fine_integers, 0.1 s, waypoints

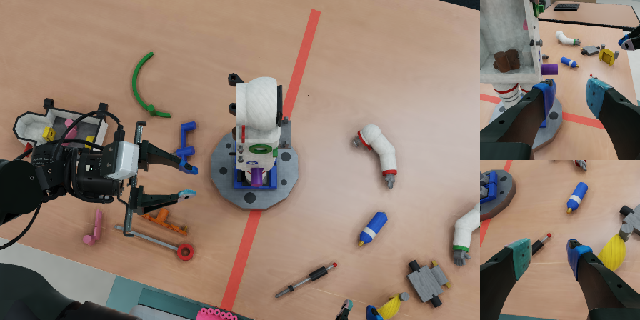R 140 -198 105, 88 14 -44, 5 -97 -22, 30. L 236 90 191, 23 -96 -13, -97 -23 -1, 25. Camera 60 -38 912, 30 9 -95, 28 -96 0
13994,-19826,10482,-24966,1098,-15199,2959,23556,9032,19127,14827,-11745,13124,2535

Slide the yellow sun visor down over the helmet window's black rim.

10743,-22362,8345,-26727,1063,-15725,3086,23638,9381,19140,14949,-11708,13188,2622
